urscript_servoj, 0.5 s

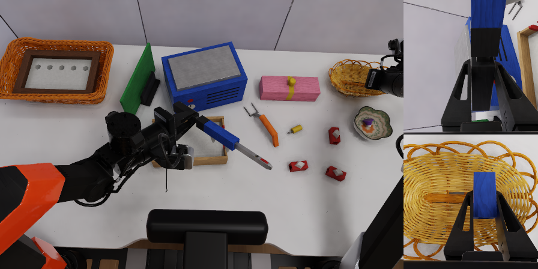R joints -18 127 -97 17 9 -8, 526 -472 56, 66 -6 -75, -10 -100 0, 20. L joints -41 98 -37 -49 -7 75, 327 31 150, 65 -71 -27, -40 -3 -91, 22. Camera 18 8 744, 41 0 -91, 4 -100 2
servoj([-0.3130, 2.2212, -1.6898, 0.2943, 0.1558, -0.1402]) # right
rq_move(201) # right
servoj([-0.7228, 1.7068, -0.6477, -0.8466, -0.1259, 1.3118]) # left
rq_move(195) # left

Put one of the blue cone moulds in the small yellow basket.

servoj([-0.3152, 2.2224, -1.6935, 0.2954, 0.1574, -0.1418]) # right
rq_move(160) # right
rq_move(255) # left
